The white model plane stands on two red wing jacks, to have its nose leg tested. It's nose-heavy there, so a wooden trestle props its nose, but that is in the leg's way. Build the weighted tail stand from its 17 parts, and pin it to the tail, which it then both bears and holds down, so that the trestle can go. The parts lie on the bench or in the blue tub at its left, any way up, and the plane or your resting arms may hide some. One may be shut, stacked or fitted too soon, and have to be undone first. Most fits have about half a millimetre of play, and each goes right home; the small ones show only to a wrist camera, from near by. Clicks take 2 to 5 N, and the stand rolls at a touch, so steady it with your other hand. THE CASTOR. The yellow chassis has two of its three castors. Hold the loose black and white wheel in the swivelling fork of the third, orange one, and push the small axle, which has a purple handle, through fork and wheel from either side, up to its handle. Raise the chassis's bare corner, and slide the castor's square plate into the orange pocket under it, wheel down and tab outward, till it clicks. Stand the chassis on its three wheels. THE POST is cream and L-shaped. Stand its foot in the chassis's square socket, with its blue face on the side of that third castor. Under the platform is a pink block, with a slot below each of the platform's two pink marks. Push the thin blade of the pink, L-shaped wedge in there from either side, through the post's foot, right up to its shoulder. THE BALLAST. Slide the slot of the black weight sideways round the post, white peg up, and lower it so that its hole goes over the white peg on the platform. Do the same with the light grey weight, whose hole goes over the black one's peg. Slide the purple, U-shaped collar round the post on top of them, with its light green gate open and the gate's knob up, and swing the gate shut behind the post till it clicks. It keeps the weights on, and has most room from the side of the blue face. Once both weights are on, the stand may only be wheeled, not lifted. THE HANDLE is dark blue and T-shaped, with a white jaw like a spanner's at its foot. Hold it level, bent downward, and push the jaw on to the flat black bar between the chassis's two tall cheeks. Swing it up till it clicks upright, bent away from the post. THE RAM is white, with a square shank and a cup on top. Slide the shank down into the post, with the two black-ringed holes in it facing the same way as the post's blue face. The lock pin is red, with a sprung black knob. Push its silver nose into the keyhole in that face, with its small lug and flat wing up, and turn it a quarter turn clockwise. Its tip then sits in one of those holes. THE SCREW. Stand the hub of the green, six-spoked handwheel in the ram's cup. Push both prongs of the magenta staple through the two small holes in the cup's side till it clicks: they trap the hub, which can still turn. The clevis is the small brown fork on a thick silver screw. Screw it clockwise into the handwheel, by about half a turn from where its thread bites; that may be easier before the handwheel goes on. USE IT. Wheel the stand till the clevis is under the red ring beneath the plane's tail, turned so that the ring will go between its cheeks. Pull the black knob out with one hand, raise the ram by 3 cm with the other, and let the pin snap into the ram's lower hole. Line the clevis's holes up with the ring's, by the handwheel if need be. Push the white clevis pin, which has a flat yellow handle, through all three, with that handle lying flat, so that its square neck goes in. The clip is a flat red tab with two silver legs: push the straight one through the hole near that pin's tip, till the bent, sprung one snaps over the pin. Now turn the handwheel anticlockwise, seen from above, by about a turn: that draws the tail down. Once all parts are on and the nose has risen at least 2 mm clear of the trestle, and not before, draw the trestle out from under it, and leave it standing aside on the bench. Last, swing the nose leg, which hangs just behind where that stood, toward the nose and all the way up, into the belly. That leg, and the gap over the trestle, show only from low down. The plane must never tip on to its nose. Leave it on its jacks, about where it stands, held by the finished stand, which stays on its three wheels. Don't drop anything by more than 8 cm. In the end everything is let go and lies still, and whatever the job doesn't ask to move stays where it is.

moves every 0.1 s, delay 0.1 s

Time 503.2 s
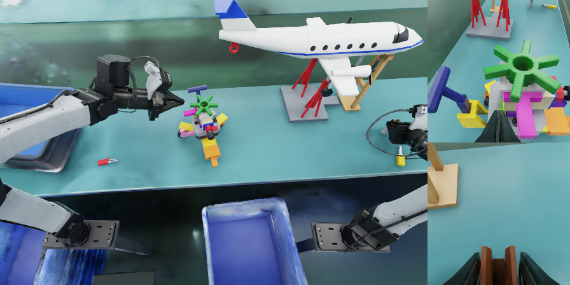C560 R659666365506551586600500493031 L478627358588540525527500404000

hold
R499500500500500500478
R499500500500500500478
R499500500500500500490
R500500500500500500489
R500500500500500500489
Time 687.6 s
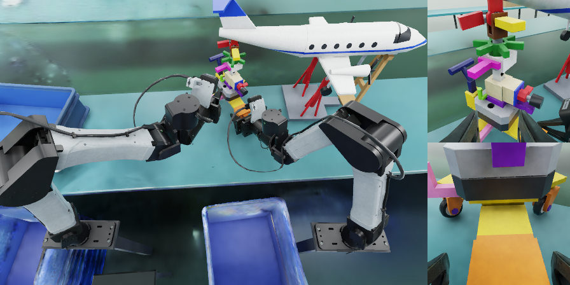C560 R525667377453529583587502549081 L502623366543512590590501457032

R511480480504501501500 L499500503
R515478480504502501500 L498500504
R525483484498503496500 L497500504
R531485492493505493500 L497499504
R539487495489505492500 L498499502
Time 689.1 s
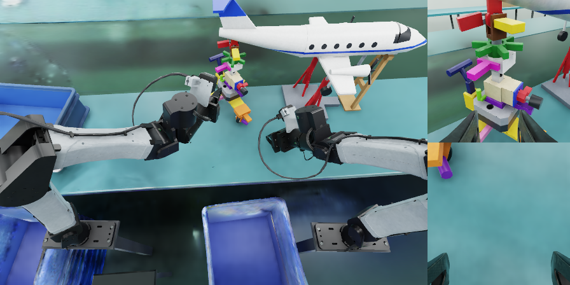C560 R556669355469574559589502545070 L502622367544512589590500456032

R524499478488500499478
R522497476488500500495
R522497472487500501500
R519494476489500502500
R517491475489500503500
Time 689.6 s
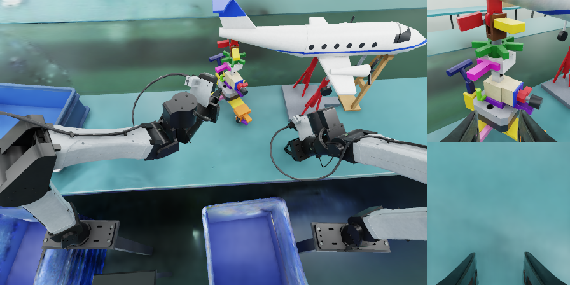C560 R566672342473587540590509542037 L502622367544512589590500456032

R517492471487500504500
R513489478490500505500
R510486483492501510500
R509484483492502514500
R508484498497504519500
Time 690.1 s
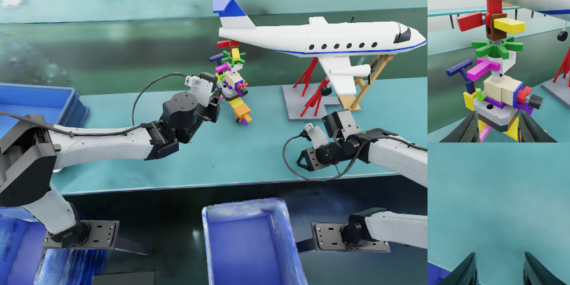C560 R575672328471593521591521535037 L502622367544512589590500456032

R505485512503505523500
R505489527510503522500
R505493534514501519500
R504498525511499514500
R507500522512499511500
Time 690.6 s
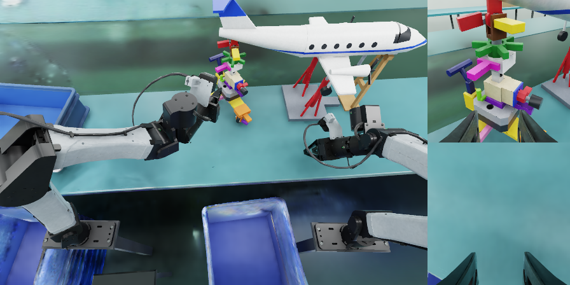C560 R579668339453582533587538530037 L502622367544512589590500456032

R512499525515500510500
R512499521512500508500
R514499519512500506500
R518497522516500505500
R516498517513500504500
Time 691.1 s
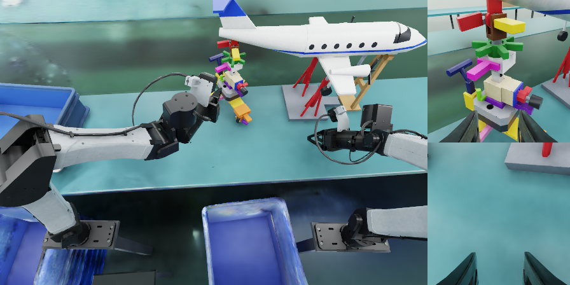C560 R585666352447567552585538537037 L502622367544512589590500456032

R518498514511501503500
R521494518514502502500
R521494516513503502500
R522494514511503502500
R525492514512504502500
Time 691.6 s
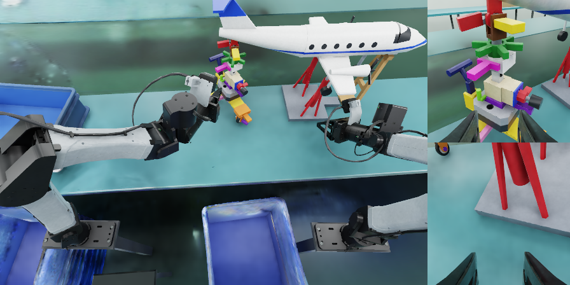C560 R594662363450553568586530541037 L502622367544512589590500456032

R524491514511505501500
R525489512512505501500
R528487513513506501500
R527491509510506502500
R527491506509506502500
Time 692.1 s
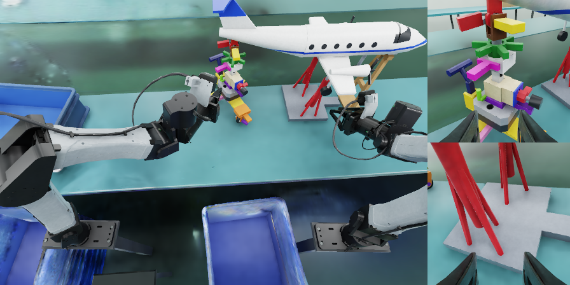C560 R606655371457536583590516540037 L502622367544512589590500456032

R530487507511506502500
R528489505510506502500
R529489504509506502500
R532485504510507501500
R530486504509507501500
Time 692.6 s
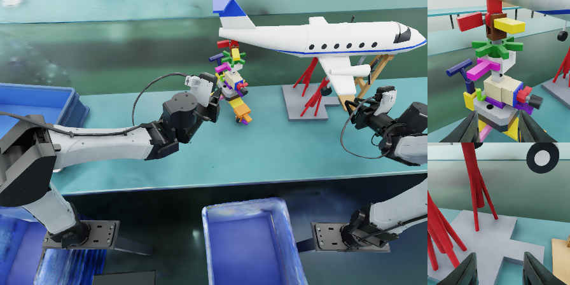C560 R617647376465520592594506534037 L502622367544512589590500456032

R532484506510508502500
R533482507511508502500
R535482508510508503500
R527486506506506503500
R525489506505506503500
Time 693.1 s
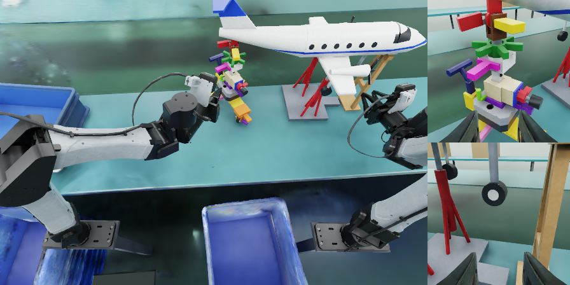C560 R628641378474505596596500526037 L502622367544512589590500456032

R524489506505506503500
R525491507504507503500
R524492506504506503500
R522492505504506502500
R522494505503506502500
